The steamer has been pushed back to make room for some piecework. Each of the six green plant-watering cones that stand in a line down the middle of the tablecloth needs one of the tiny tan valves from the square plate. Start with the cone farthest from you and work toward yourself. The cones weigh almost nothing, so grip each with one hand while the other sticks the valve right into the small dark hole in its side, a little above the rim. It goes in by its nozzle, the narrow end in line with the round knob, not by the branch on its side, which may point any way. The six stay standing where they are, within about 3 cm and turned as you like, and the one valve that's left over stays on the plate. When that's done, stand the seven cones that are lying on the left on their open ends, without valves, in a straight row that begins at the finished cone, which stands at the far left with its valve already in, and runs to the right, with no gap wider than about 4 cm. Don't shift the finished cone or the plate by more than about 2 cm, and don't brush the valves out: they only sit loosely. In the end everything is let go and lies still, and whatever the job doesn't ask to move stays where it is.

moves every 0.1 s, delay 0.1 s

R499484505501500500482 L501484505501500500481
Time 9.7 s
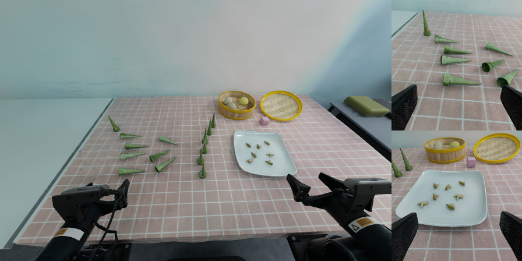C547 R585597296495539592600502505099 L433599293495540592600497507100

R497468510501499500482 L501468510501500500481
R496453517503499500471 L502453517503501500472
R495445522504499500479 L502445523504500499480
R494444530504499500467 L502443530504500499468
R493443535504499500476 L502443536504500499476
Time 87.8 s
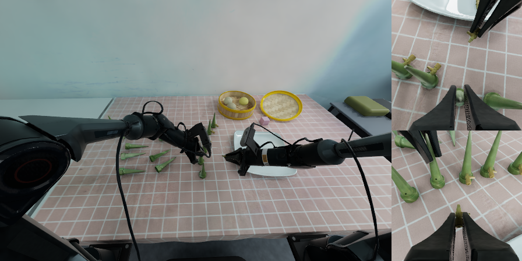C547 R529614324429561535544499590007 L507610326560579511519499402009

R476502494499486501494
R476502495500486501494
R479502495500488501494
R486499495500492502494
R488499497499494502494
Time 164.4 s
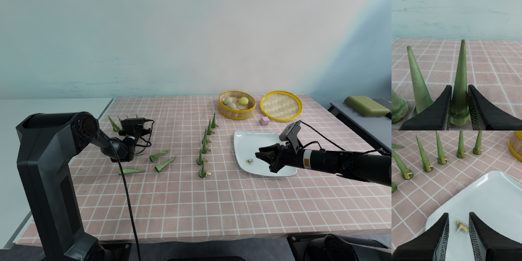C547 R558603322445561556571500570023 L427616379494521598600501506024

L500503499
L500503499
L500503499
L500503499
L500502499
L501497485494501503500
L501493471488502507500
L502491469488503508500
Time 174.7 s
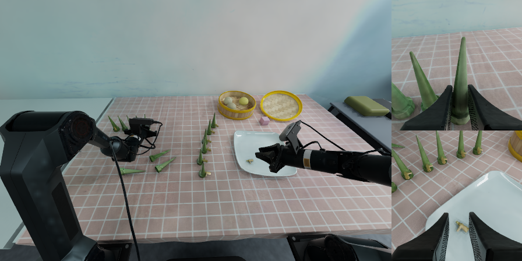C547 R558603322445561556571500570023 L438614375504528596600507494017

L500496511507497495490
L500495511507497495490
L499494510506497495490
L499492508505498496490
L499491505504498498490
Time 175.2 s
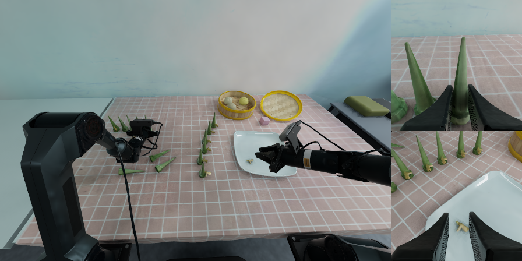C547 R558603322445561556571500570023 L438617377503523597600502496017

L499490504503498499490
L499490504503498499490
L500491504
L500491504
L500492503
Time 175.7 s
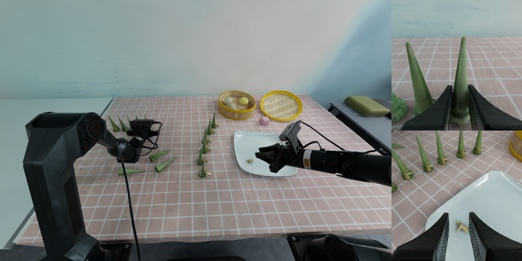C547 R558603322445561556571500570023 L438617378502522597600501497017

L499493503
L500495502
L500496501
L500497500
L500497500
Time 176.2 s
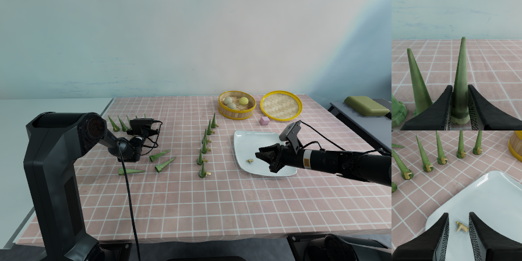C547 R558603322445561556571500570023 L437615379501521598600501498017

hold
hold
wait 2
L500504500
L500507500
L500507500
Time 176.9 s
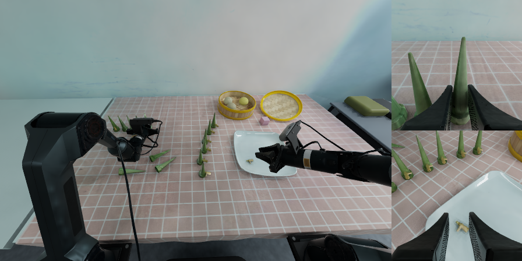C547 R558603322445561556571500570023 L438614379501520598600501498017

L500509500
L500509500
L500507500
L500506500498500500514
L500506500499500500514
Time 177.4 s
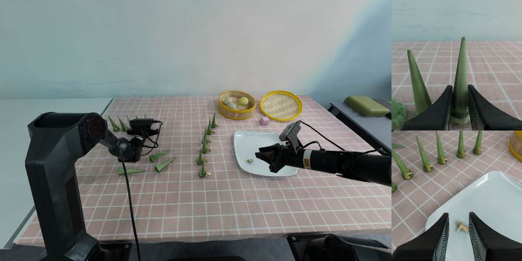C547 R558603322445561556571500570023 L438615379501519598600501498018

L500506500499500500511
L500506499
L500504499
hold
hold
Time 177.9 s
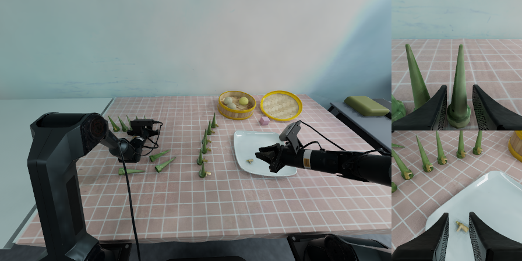C547 R558603322445561556571500570023 L438616379501520598600501498030

hold
L501496485494501502500
L502493471489502503500
L502493464486502504500
L505492461483504507500
L508492458481506509500
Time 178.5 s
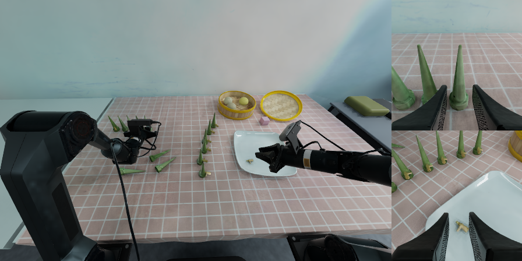C547 R558603322445561556571500570023 L437614371501530596600502498030

L508496469485505508500
L510497469484507509500
L512496466483509510500
L513496462480510511500
L513498462479511513500
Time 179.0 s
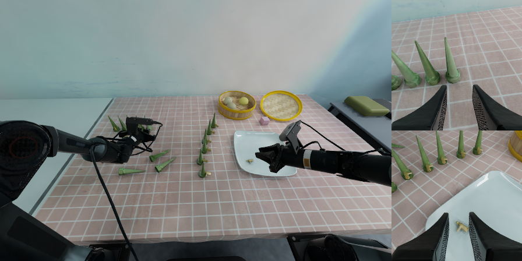C547 R558603322445561556571500570023 L441609359504549587599511489030

L513502464479512513500
L512503467479512513500
L512502471479512513500
L511500474480513513500
L510500477480513513500
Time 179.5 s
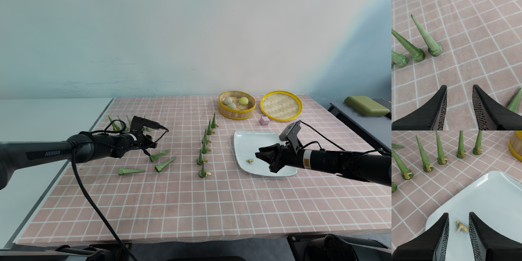C547 R558603322445561556571500570023 L447609346507572569593520470030

L509501479481513512500
L509501481481511510500
L509502482481511510500
L509503483480510510500
L508506484480511511500
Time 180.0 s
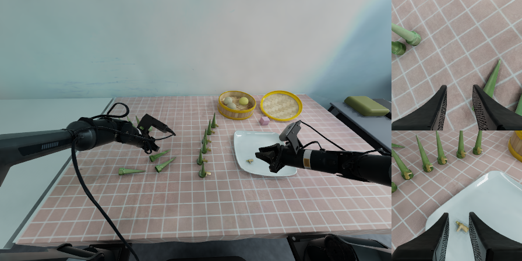C547 R558603322445561556571500570023 L452609339505588548584522450030

L506507486479511511500
L505507487479511512500
L504508488479511512500
L504508488479511512500
L502510489478510511500
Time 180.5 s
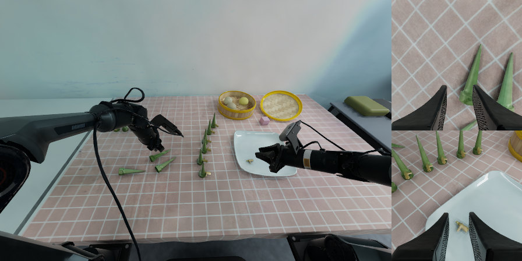C547 R558603322445561556571500570023 L456611336499597522573516434030

L500510490479509511500
L498507491484507509500
L496507492488505507500
L495507493489504506500
L495508494488504506500
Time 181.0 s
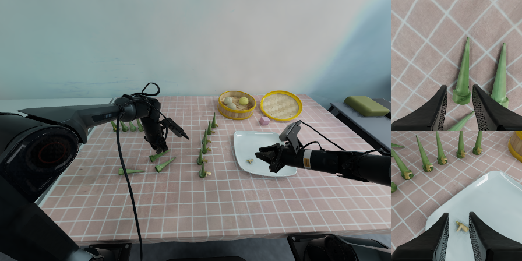C547 R558603322445561556571500570023 L458615335491600502566508425030

L495508494488504507500
L494506494490503506500
L494502494493503505500
L494500494496502503500
L495499495497502503500
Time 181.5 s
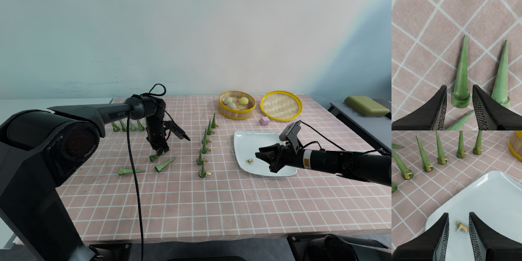C547 R558603322445561556571500570023 L458618334486599492564503423030

L495499495498502502500
L495499495498502502500
L496499496498501502500
L497499496
L498499498
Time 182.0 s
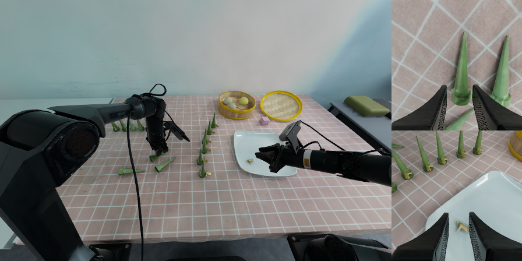C547 R558603322445561556571500570023 L457618333485598491563503422030

hold
hold
hold
L500508500497500501500
L501515499495500502500
L501519500494500502500
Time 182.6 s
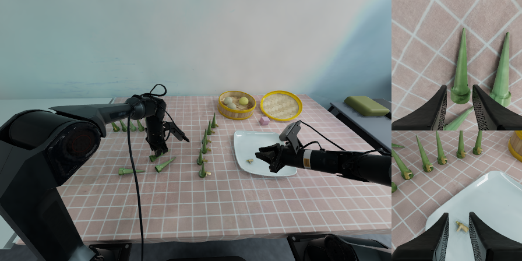C547 R558603322445561556571500570023 L457619333484598489563502422030

L501520500494501502500
L501515501496501501500
L501511501
L501507502
L502505502
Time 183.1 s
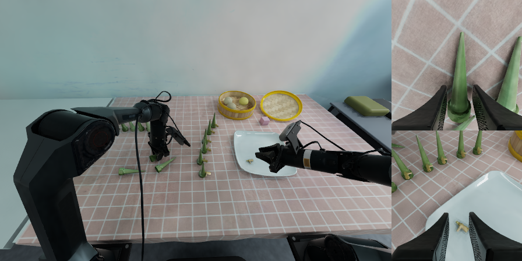C547 R558603322445561556571500570023 L457625332481597482562498422030

L502503503
L502503503
L502502503501500500470
L502502503501500499470
L501501503501500499483
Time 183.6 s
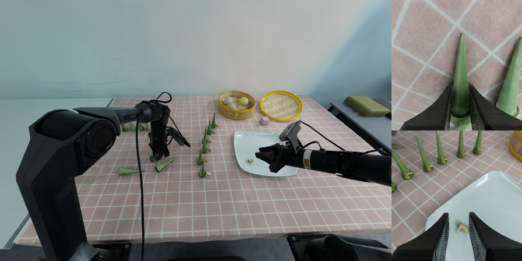C547 R558603322445561556571500570023 L457626332481596482562498422018

L501501502501500500483
L501501502501500500483
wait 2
L500490503507497496490
L500479505515495493490
L499476509520492490490
L497477511521490489490
L496483513520488488490
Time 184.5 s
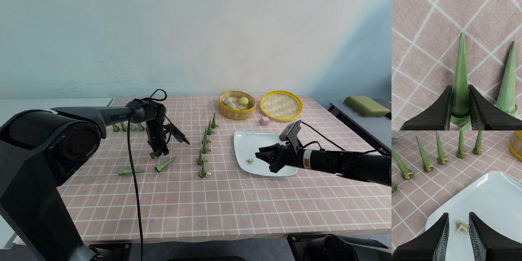C547 R558603322445561556571500570023 L458621335488599497564506423018

L496487514520487488490
L496490516520486488490
L496492517520486488490
L495492519520486488490
L494492520520486487490
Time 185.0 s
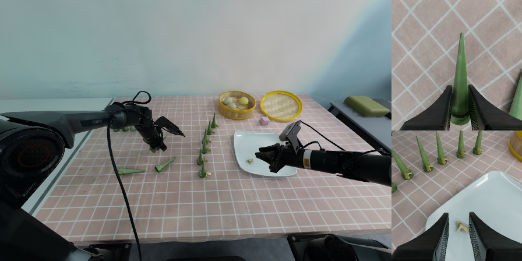C547 R558603322445561556571500570023 L457618342501597525576516437018

L494492520520485487490
L494491521520485487490
L494490522520485488490
L493489522521485488490
L492489523521485488490
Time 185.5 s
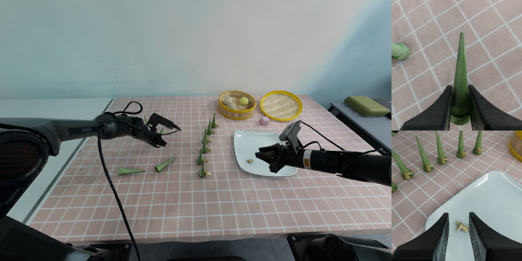C547 R558603322445561556571500570023 L455616351508586550587518455018

L491489523522486488490
L491489523521486488490
L490492522519487489490
L490494520517487490490
L489494520517488490490
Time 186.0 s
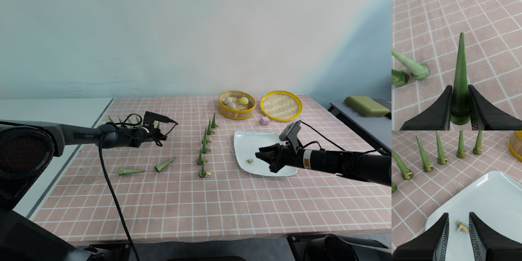C547 R558603322445561556571500570023 L454613360510566574595515474018

L489493520518488490490
L489493520519489491490
L489493520519489491490
L489494520519489492490
L489496519518490492490
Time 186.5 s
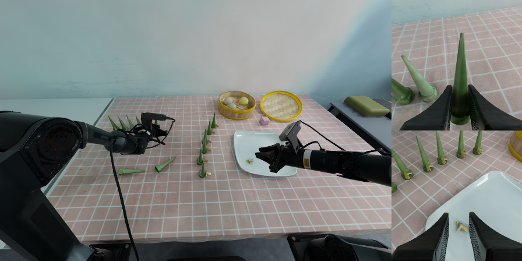C547 R558603322445561556571500570023 L451611370505545589599509490018

L492497518517492493490
L494495516515493494490
L496496513512495496490
L497497511509496497490
L497499509507497497490
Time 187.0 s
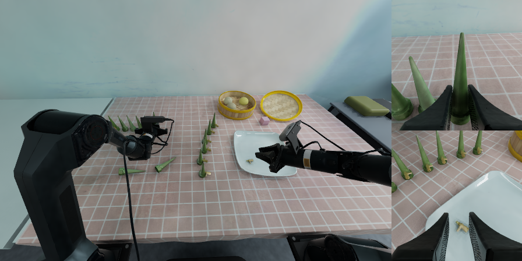C547 R558603322445561556571500570023 L449613376500527596600505499018

L497499508506497497490
L497500508506497497490
L497500508506497497490
L497498506505497497490
L497496504504497498490
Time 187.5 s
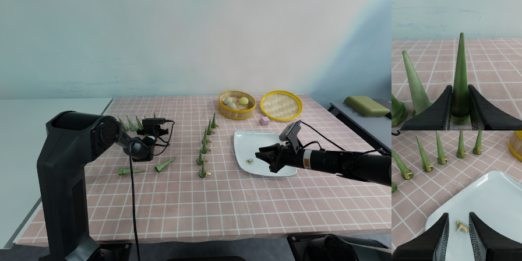C547 R558603322445561556571500570023 L449615378498522598600503501018

L497495502503498498490
L498494501502498498490
L497494501
L498495501
L498495501
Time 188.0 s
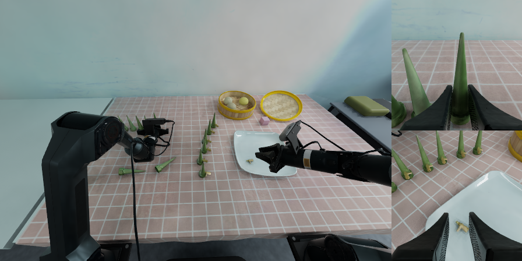C547 R558603322445561556571500570023 L449616379497520598600502503018

L499495501
L499496501
L500496500
L500496500
L500497500
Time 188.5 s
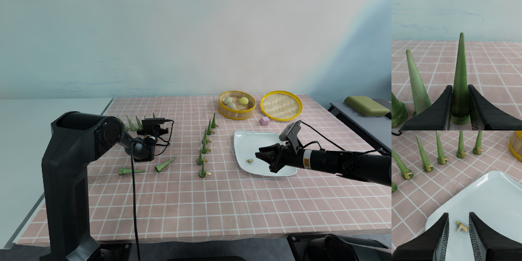C547 R558603322445561556571500570023 L448615379496519598600501504018

hold
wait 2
L500503500
L500506500
L500506500
L500507500
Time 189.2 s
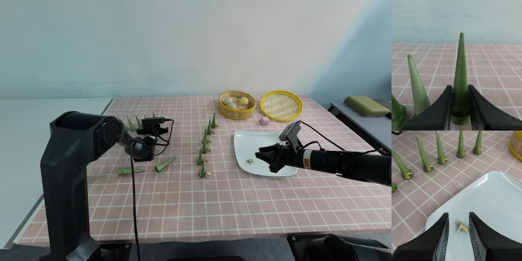C547 R558603322445561556571500570023 L448614380496518598600501504018

L500508499
L500508500
L500507500499500501514
L500507500499500501514
L500507500499500501510
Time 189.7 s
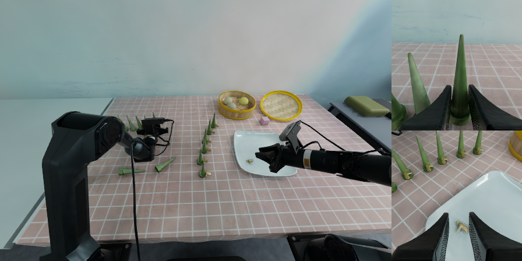C547 R558603322445561556571500570023 L448614380496518598600501504024

L500505499
L500503500
hold
hold
hold
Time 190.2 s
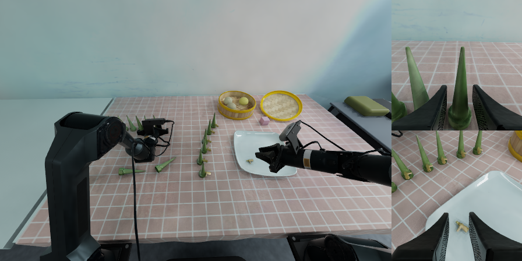C547 R558603322445561556571500570023 L448616379496518598600501504030

L501495486495502500500
L502490471491503501500
L503488461488504501500
L504479454486506501500
L505472450486507501500
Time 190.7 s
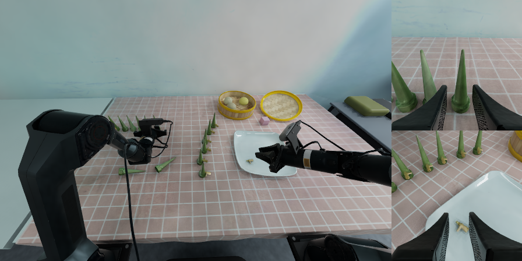C547 R558603322445561556571500570023 L448612371497526597600501502030

L506466447487508502500
L507465446488509502500
L509468444488511504500
L510471442488512505500
L511481445486513507500
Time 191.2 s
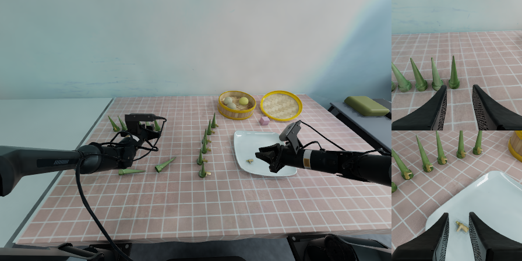C547 R558603322445561556571500570023 L450594351507539592600502492030

L511490449484513509500
L508498462486511508500
L509504466485511509500
L510505467483511509500
L511506470481512511500
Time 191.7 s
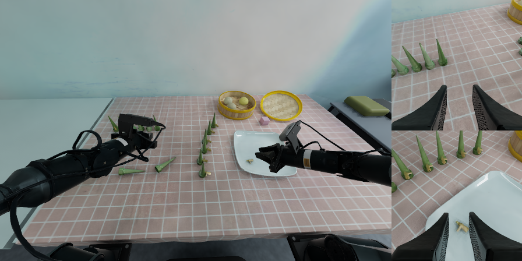C547 R558603322445561556571500570023 L454590334516556581597508475030

L510509473480512513500
L508513478480511513500
L507515481479510512500
L506519485478509512500
L506523487478509513500
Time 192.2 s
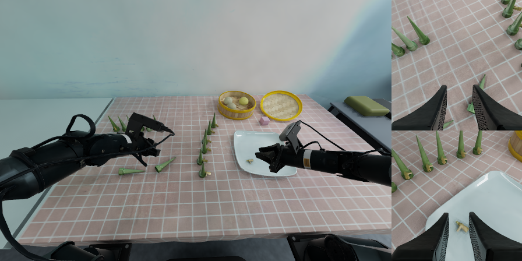C547 R558603322445561556571500570023 L460593326518578560589512457030

L505525490477509513500
L504526492477509514500
L504526493478509514500
L504526493478508514500
L503526494478508514500
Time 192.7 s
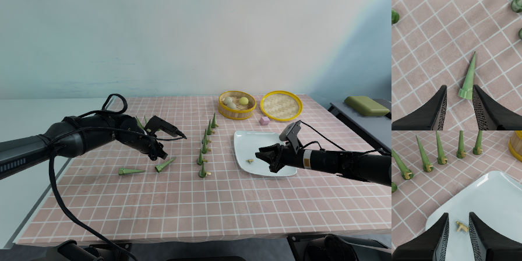C547 R558603322445561556571500570023 L464603323511594532582510443030

L501524494478508514500
L499517494484506510500
L497514494486505510500
L497513495487505510500
L497513495487505510500
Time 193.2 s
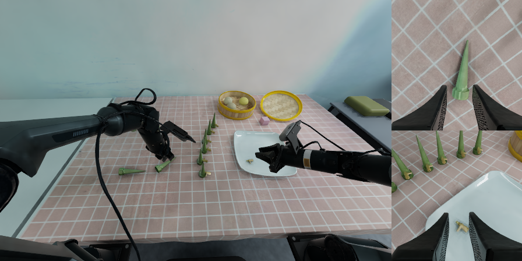C547 R558603322445561556571500570023 L467611323500600510575506435030

L495510494489504508500
L494509494490503508500
L494508494490503508500
L494508494489503508500
L493509494489503509500
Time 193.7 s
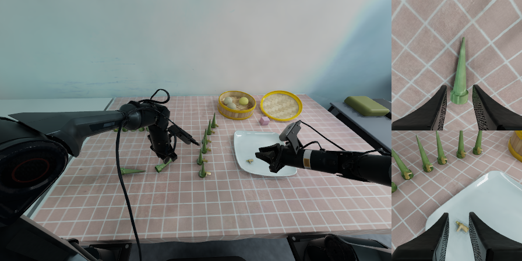C547 R558603322445561556571500570023 L467615323492600497572503431030

L493507495490503508500
L493504495493502506500
L493501495496501504500
L494499495497501503500
L494499496497501503500
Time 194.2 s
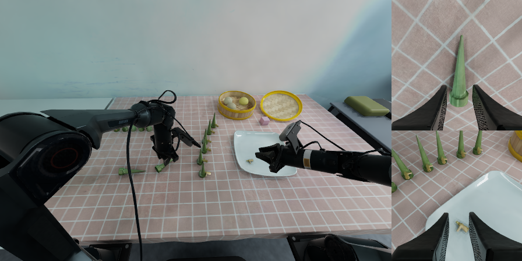C547 R558603322445561556571500570023 L467618322487599489570501429030

L494499496498501503500
L495500496498500503500
L496500498
L498500498
hold
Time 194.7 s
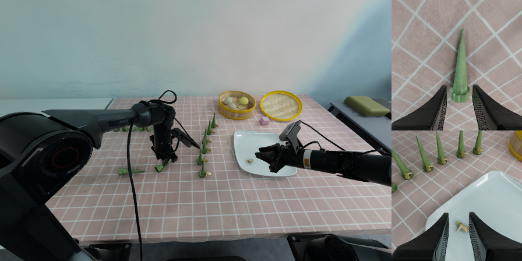C547 R558603322445561556571500570023 L466617321484598487570502428030

hold
hold
L500508500498500501500
L500516500495500502500
L500520500494499503500
L500520500494499503500
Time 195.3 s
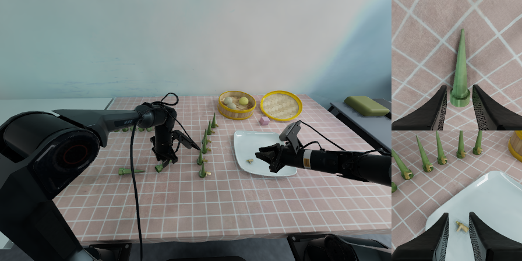C547 R558603322445561556571500570023 L466621321483597484570500428030

L500515500496499502500
L500511500
L501506500
L501504501
L501502502
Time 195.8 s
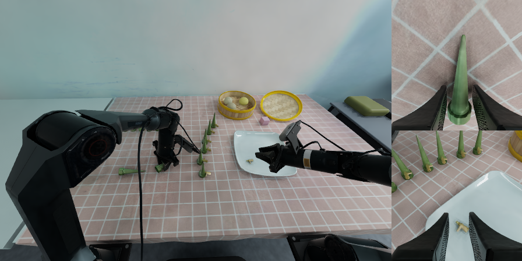C547 R558603322445561556571500570023 L465626321480596478570498429030

L501502502
L501502502501500499470
L501502502501500499470
L501502502501500499483
L501501501501500499483
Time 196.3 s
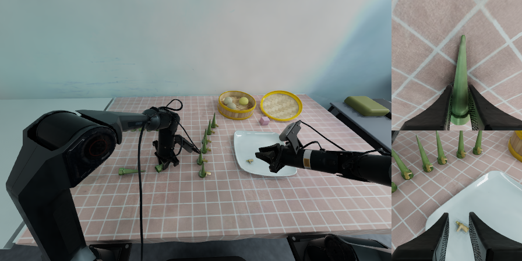C547 R558603322445561556571500570023 L465626321480596478570499429018

L500501501500500500483
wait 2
L500490503507499496490
L501480506514498492490
L500477510520496490490
L498476513521494489490
L497481517521492489490
L496485519520492489490
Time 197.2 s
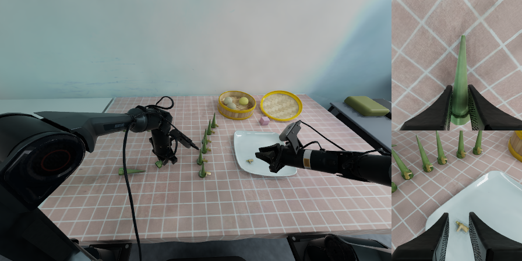C547 R558603322445561556571500570023 L466620324491600499572506431018

L497489522520491489490
L497490523520491489490
L497491525520490488490
L496491526521490488490
L496490527521490488490
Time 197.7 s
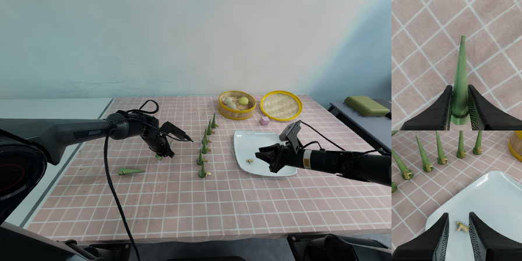C547 R558603322445561556571500570023 L465618334504596527580513441018

L496489528521490488490
L496489530521491488490
L496488531521491488490
L495488532521491487490
L495489532521490487490
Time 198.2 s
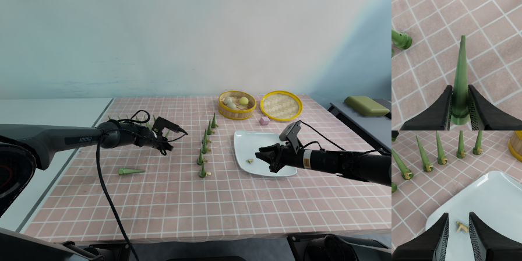C547 R558603322445561556571500570023 L463615346513583554588516455018

L494491532521491487490
L493492532521491487490
L493491533521492488490
L493490533521493488490
L493490533521493489490
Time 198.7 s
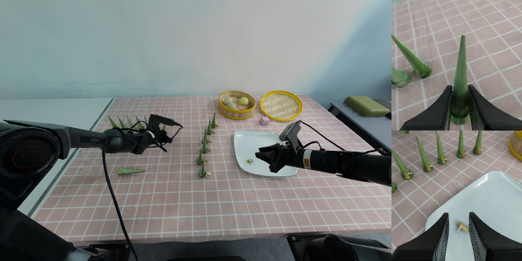C547 R558603322445561556571500570023 L462613360518560578594512469018

L493490533522493488490
L494492531521494489490
L494492529519494490490
L494491526517495491490
L495493521513496493490
